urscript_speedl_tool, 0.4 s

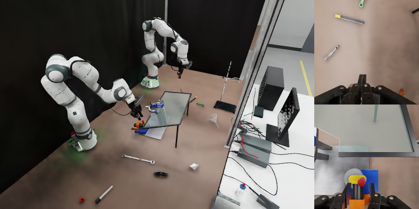R -134 935 1091, 43 89 -15, -34 1 -94, 36. L 226 841 1594, -4 100 4, -45 1 -89, 1. Camera 1122, 0 60 80, 100 0 0

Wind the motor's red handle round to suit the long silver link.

speedl(in_tool([-0.001, 0.000, 0.052, 0.00, 0.00, 0.00]), a=5) # right
rq_move(152) # right
speedl(in_tool([0.000, 0.000, 0.000, 0.00, 0.00, 0.00]), a=5) # left
rq_move(254) # left
